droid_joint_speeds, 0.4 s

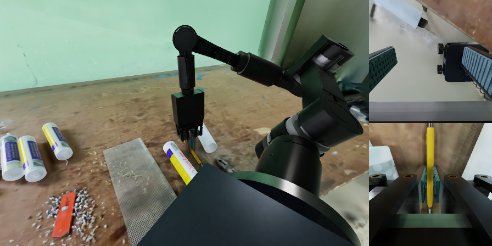R joints 25 13 -110 110 114 65, 322 -386 21, -10 4 -99, -46 -89 1, 9. L joints -41 24 -90 70 -127 150, 372 431 140, 1 -2 -100, -1 -100 2, 84. Torso joints 27. Base. Head -52 35. Camera 83 -43 435, 49 -64 -59, -79 -61 0

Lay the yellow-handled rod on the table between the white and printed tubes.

[-0.01, 0.00, 0.00, 0.00, -0.01, -0.01, 0.65, 0.00, 0.00, 0.00, 0.00, 0.00, 0.00, 0.00, 0.000, 0.000, 0.000, 0.000, 0.00, 0.00]
